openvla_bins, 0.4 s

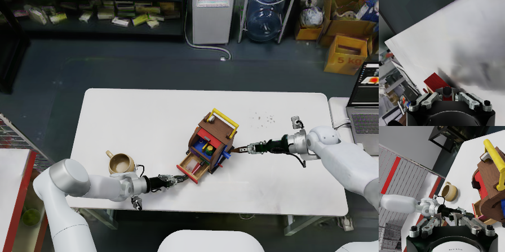R 162 88 1138, -91 14 39, 40 0 92, 24. L -17 221 1361, 86 -8 50, -50 -8 86, 17. Camera 1338, -2 -46 -89

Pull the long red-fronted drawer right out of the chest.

128 128 128 128 128 128 72 134 121 132 128 128 128 0
